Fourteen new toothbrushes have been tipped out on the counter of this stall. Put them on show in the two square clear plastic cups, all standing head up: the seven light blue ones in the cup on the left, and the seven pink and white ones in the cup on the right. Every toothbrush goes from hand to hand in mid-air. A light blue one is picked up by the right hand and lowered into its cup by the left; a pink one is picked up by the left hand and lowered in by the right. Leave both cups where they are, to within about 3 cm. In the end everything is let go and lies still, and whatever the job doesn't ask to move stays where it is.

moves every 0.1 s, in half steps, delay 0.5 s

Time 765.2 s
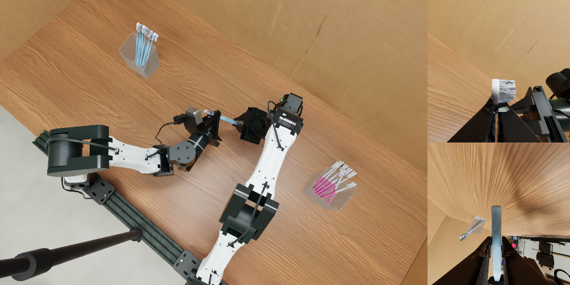C575 R518709320438569536473525407010 L506692323554504584568440459004

R504490498502500502515
R510488497
R527482489504498499500 L489492505500500502498
R547474486506496499500 L479484509
R549474490513492488500 L456466518499502506498
R536482495520486479500 L434446523499504510498
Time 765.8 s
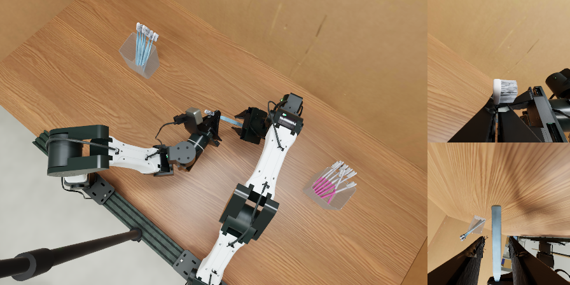C575 R518709320438569536473525407029 L506692323554504584568440458004

R520486495517482478500 L430440523499504508498
R513482492515480474500 L431448529497506508498
R515476490517480472500 L432464535496508515498
R517470488518480467500 L429468541496508517498
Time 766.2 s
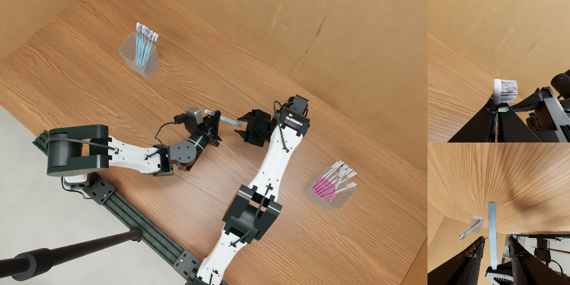C575 R522707317437569535473523406029 L505693323554506584570442458004

R511466491517484474500 L453474524497508508498
R508462487517484474500 L455482528497510510498
R510462487519482471500 L452494538496512517498
R512462482518480469500 L440484552496510519498
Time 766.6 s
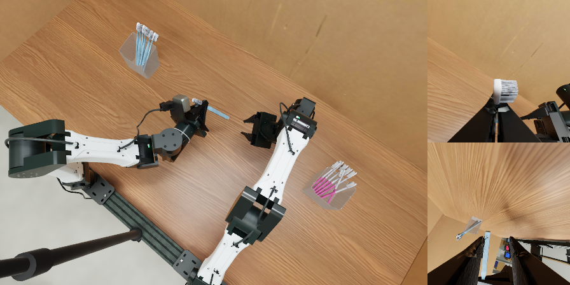C575 R525707316440572534482530406029 L495684329554511583574447459004

R508464487515484474500 L460480531497510510498
R508464487517484474500 L468476530499512508498
R508466485517484472500 L467472543499514510498
R508464481516482470500 L455462558500512512498
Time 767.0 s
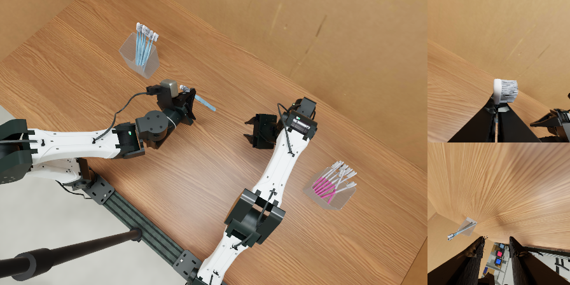C575 R527707314446577533494536407029 L485680337555520581578454459004

R506464485515486474500 L473456538502512504498
R506464487515484474500 L476456533503514506498
R504466485515482472500 L471462540501514510498
R506468481516480470500 L457460556502512512498
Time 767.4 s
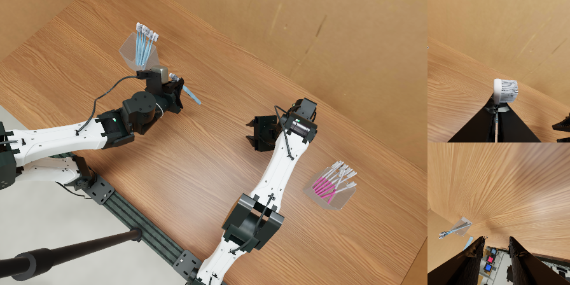C575 R528706312451580533504540409029 L478681344554528579582460459004

R502466486515484474500 L473460538503512506498
R502466486515484474524 L477466537503514508498
R502466486515482472525 L471472544500514514498
R500466482516480470511 L459472560500512516498
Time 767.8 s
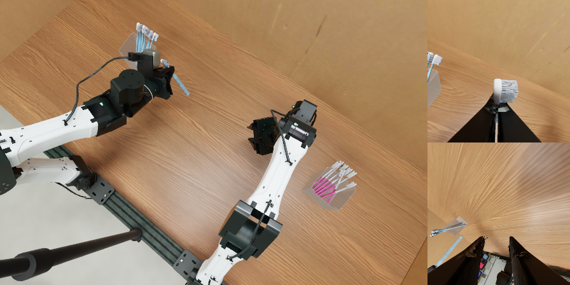C575 R529704310457583534515544411029 L471679353553535577584466458004

R498468488515482474500 L475478541502512512498
R498466486513482474500 L475482540502512512498
R498468486515482472500 L470482546498514514498
R498468482516480470500 L458478564498512518498
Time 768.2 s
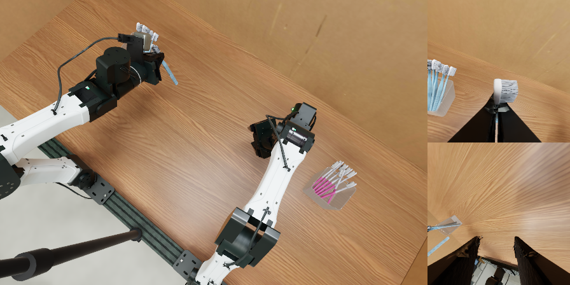C575 R531703307463586536526546415048 L464675361553540575585471456004

R496468486513484474500 L474478546504510512498
R498466486513482474500 L475478543504512512498
R498470486515482472500 L468482546500512516498
R498470482514480470500 L454478564500510518498
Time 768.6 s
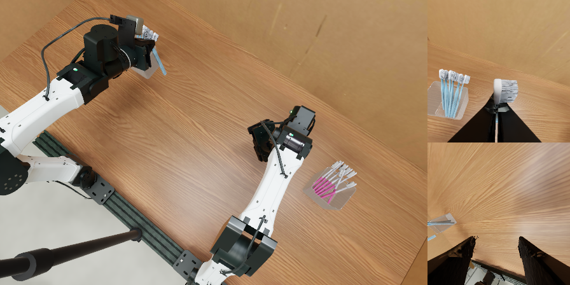C575 R531702305469587538537547420054 L457672370551547572586477454004

R496468486511484474500 L470482546504510512498
R498468486513482474500 L470484546504512512498
R498470484515482472500 L466490551500512516498
R497470480514480470500 L454490566500510518498
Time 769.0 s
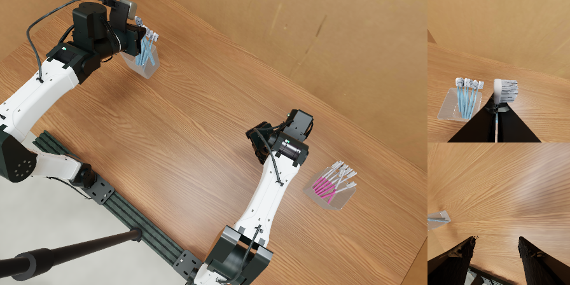C575 R532700303476588540549547427054 L450670380549554569586484451004

R498470486513484474500 L468492546502508514498
R498470486513482474500 L473516538504508512498
R498472484514480470500 L472538536501508510498
R495472480514480470500 L467554541499508510498
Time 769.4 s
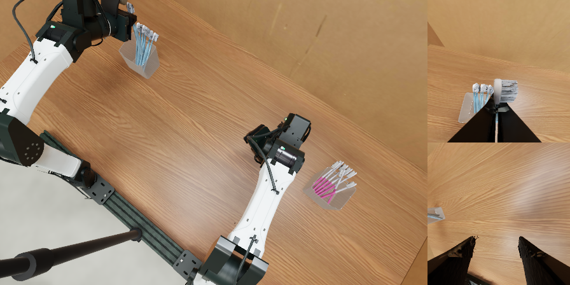C575 R532699301482588543560545433054 L443668388547559566585490449004

R497466478516476464500 L474568532501506508498
R497466476517474460500 L486572516504504503498
R497470480514480468500 L494560499
R497472478514478466500 L492574487492502501498
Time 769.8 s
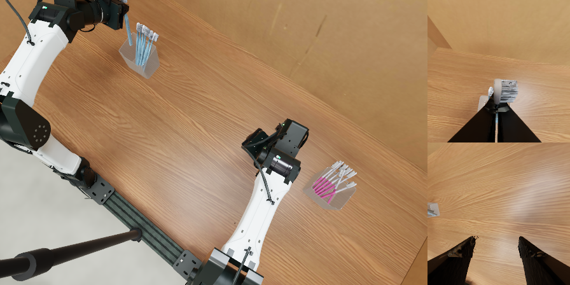C575 R533698298488588547569541441054 L437670396544563564584496446004

R499472478516476464500 L491568493
R498470472517472458500 L491582491494500499498
R500466470518470455500 L491590489492500499498
R500468472517474460500 L491590489492500499498
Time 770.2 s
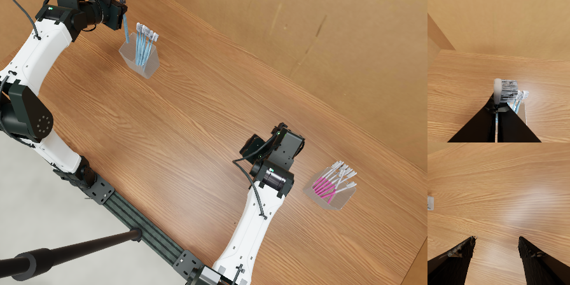C575 R533695295496585553581534452054 L434680400543563565583501444004

R501474476514478466500 L491586489490500499498
R501480480510482470500 L490576487492500499498
R504484485507488479500 L493554489492500499498
R506484487506492483500 L493548489492500499498
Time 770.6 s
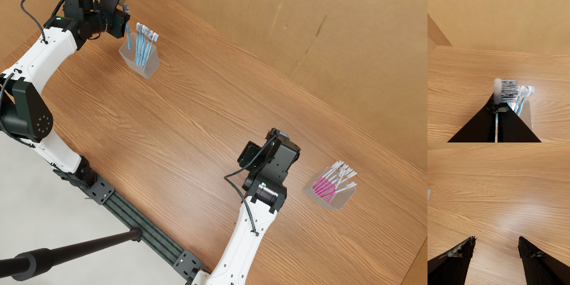C575 R532693292503580560591523465054 L434688401543562566583502444004

R507482489506494485500 L493544491
R504482487508496485500 L493548489494500499498
R505480489508496487500 L493550489494500499498
R505482489507498489500 L493546489492500499498
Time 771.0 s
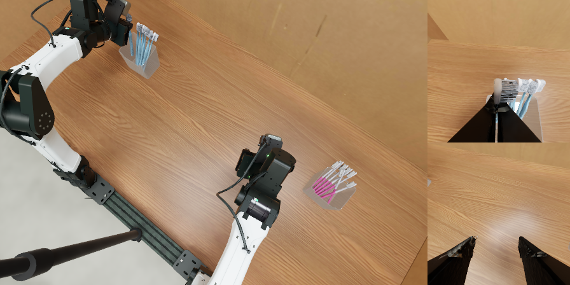C575 R532691290506576565597512477054 L433697400543563565583501444004

R505482489507498489500 L493544489492498499498
R505484489507498489500 L493542489494498501498
R505484489507498489500 L493540489494498501498
R505484491505500491500 L493536489492498501498
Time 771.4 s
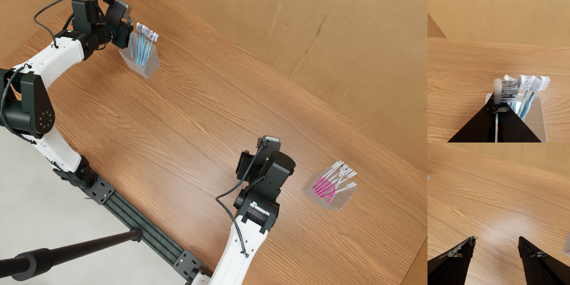C575 R532691289507575566598508480054 L433699401544562565583501444004

R503486494505500493500 L495532489492498499498
R503484494505502495500 L495530489492498499498
R503486494505502495500 L495528489492498499498
R503486494505502495500 L495528489494498499498
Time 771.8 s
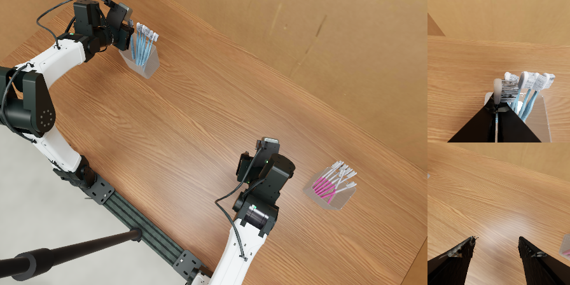C575 R532690288509573567598505482054 L433702401544562565583501444004

R503484494505502495500 L495528489494498499498
R503484494505502495500 L495528489492498499498
R503484494505502495500 L495528489492498499498
R503484494505502495500 L495526489494498499498
R503484494505502495500 L495526489494498499498
R503484494505502495500 L495526489492498499498
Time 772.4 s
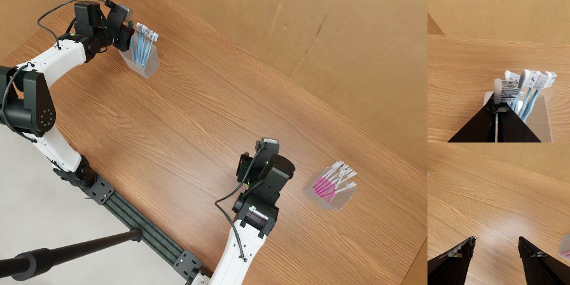C575 R532690288509573567598504483054 L433702400544563565583501444004

R503486496503502496500 L495526489494498499498
R502494498 L495526491494498499498
L495526489494498499498
L495526489494498499498
L495526489494498499498
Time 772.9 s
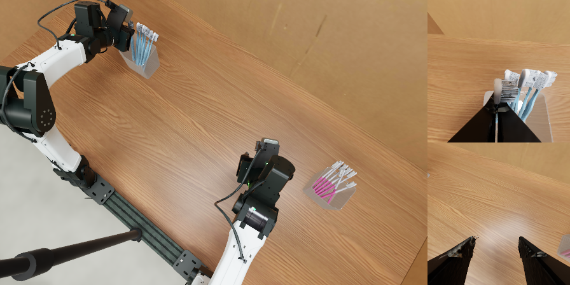C575 R533689288510572568598504482054 L433702400544563565583501444004

L495526489494498499498
L495524491494498499498
L497520492494498499498
L498512496
L498510496
L498510496
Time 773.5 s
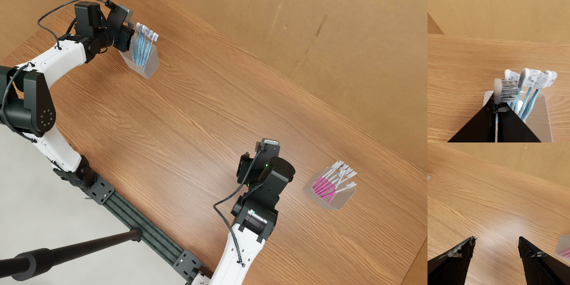C575 R533688288510572569598503482054 L433703400544563564583501444004

L498510496
L498510496
L498506498
hold
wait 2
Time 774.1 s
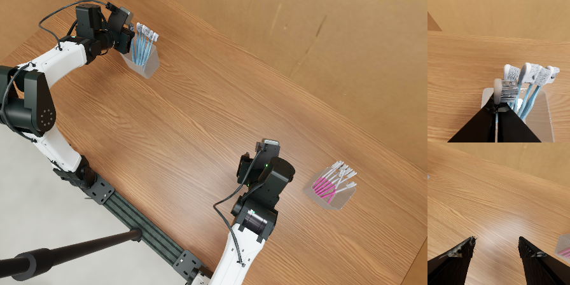C575 R533688288511572569598503482054 L432705399543564564583500444004

L500502500500500500522
L500502500500500500522
L500502500500500500514
hold
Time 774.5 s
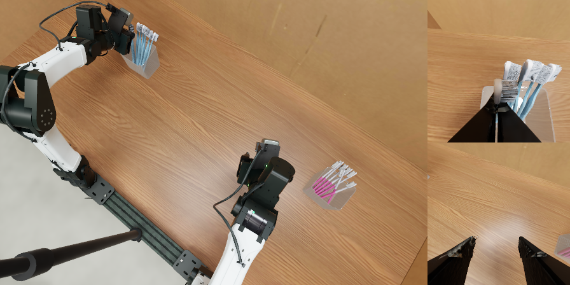C575 R533688288511572569598503482054 L432706399543564563583499444004

L493490491
L488474481
L472440457
L462402436
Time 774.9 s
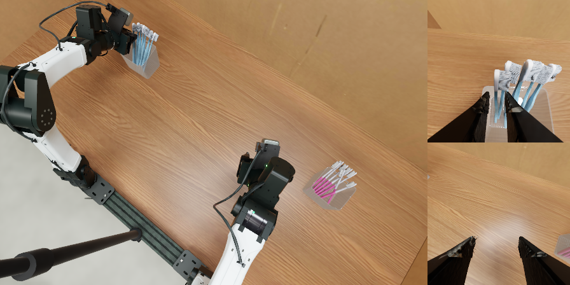C575 R533688288511572569598503482054 L432706399543564563583499444024

L465382430512502498530
L473394429516504498530
L480428426512506500514
L487458445508506501500
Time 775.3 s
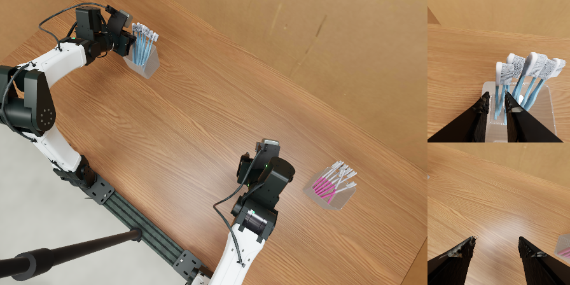C575 R533688288511572569598503482054 L430708397542567561583497445024

L490464451508506501500
L492466451506506501500
L491466449506506503500
L493462459510506503500
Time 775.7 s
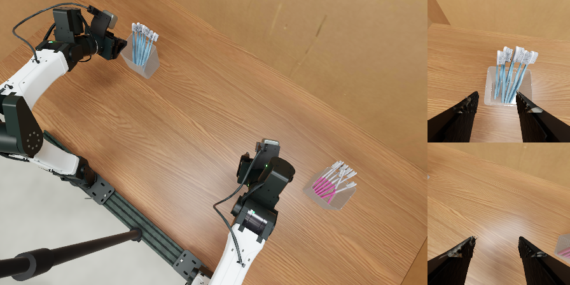C575 R533688288511572569598503482054 L424695386542566562584497447054

L493466465510504503500
L494472469508504501500
L497476478506504501500
L497478480506504501500
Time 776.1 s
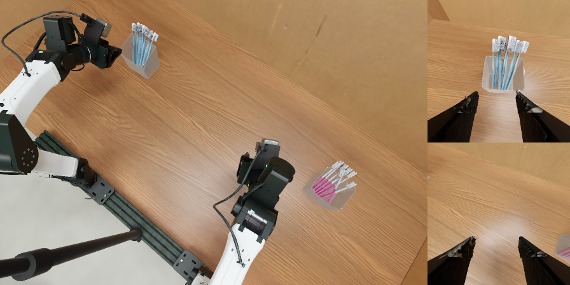C575 R533688288511572569598503482054 L421692376543567561584496446054

L499478478506504501500
L497476474506504503500
L497472476508504503500
L497474480508504503500
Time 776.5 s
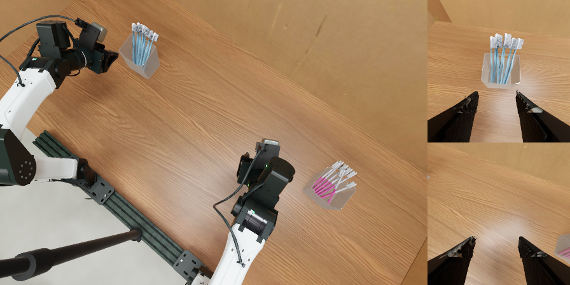C575 R533688288511572569598503482054 L420690372543566562584497446054

L498478484506504501500
L500482488506504501500
L501482490506504501500
L503480492506504501500
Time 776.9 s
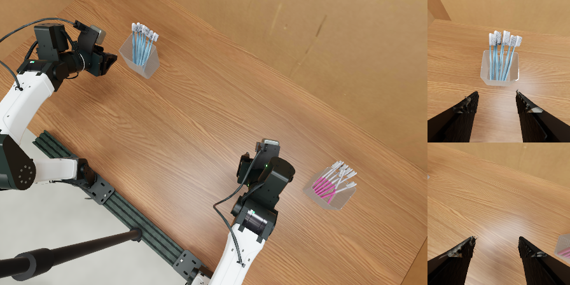C575 R533688288511572569598503482054 L419690370543566562584497446054

L503478492506504501500
L501478492506504503500
L501478492506504503500
L501476494508504503500
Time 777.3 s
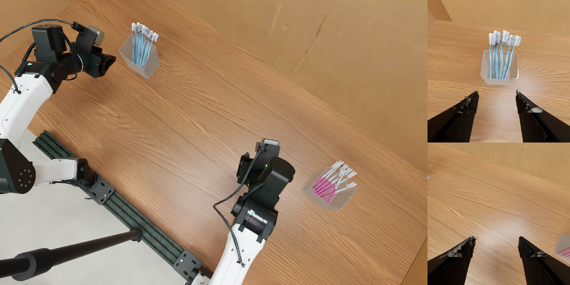C575 R533688288511572569598503482054 L419690369543566562584496446054

L501476496508504501500
L501476496508504501500
L501476496508504501500
L501476496508504503500
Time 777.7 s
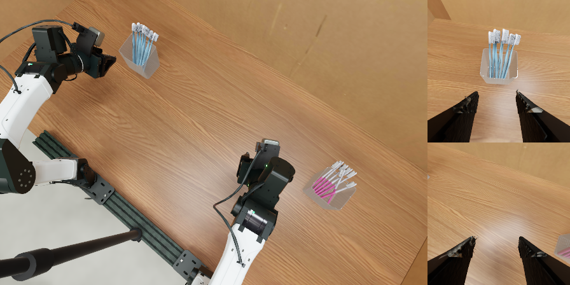C575 R533688288511572569598503482054 L419690369543566562584496446054

L501476496508504503500
L501478496508504501500
L501482496506502501500
L501482496506502501500
L501482496506502501500
L501484496506502501500
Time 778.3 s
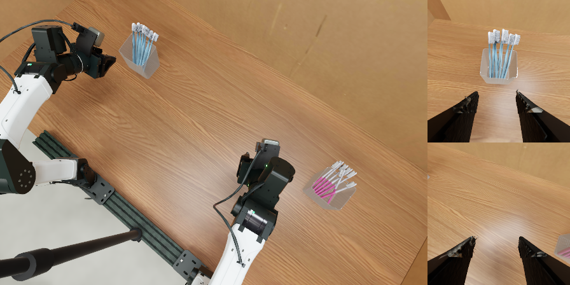C575 R533688288511572569598503482054 L419690368543566562584497445054

L501484496
L501486496
L501486496
L501486496
L501486496
L501486496
L502488498
L502494498
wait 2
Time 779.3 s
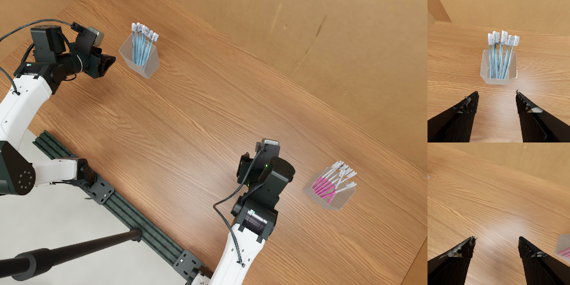C575 R533688288511572569598503482054 L419689368543565562584497445054

hold
hold
hold
hold
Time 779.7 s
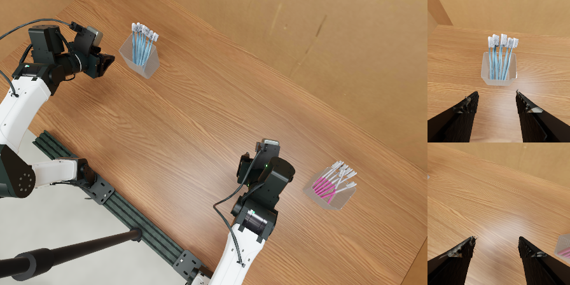C575 R533688288511572569598503482054 L419687368543564563583499445054

hold
hold
hold
hold
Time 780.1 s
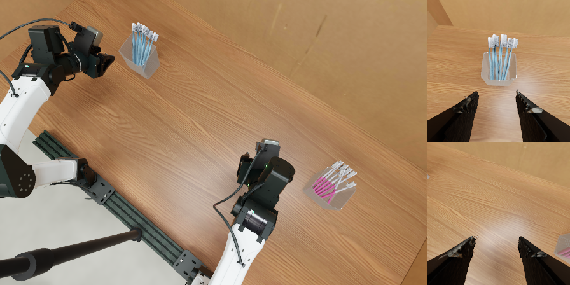C575 R533688288511572569598503482054 L419687368543564564583499445054

hold
hold
hold
hold
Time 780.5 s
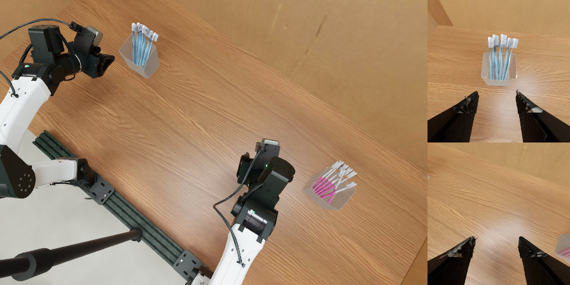C575 R533688288511572569598503482054 L419687368543564564583499444054

done
